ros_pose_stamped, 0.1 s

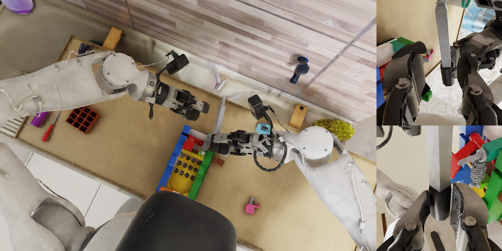R 356 -9 163, -24 91 -34, -11 -38 -92, 22. L 415 63 175, 14 -87 -47, 16 -45 88, 32. Camera 189 1 1060, 19 8 -98, 40 -91 0
right_pose: {position: {x: 0.3562, y: -0.0095, z: 0.1634}, orientation: {x: -0.819, y: -0.022, z: 0.131, w: 0.558}}
right_gripper: {position: 0.0219}
left_pose: {position: {x: 0.4149, y: 0.0632, z: 0.1747}, orientation: {x: 0.851, y: 0.105, z: 0.019, w: 0.514}}
left_gripper: {position: 0.0317}

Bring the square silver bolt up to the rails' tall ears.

right_pose: {position: {x: 0.3561, y: -0.0094, z: 0.1634}, orientation: {x: -0.819, y: -0.022, z: 0.132, w: 0.558}}
right_gripper: {position: 0.0000}
left_pose: {position: {x: 0.4164, y: 0.0577, z: 0.1716}, orientation: {x: 0.843, y: 0.116, z: 0.001, w: 0.525}}
left_gripper: {position: 0.0328}
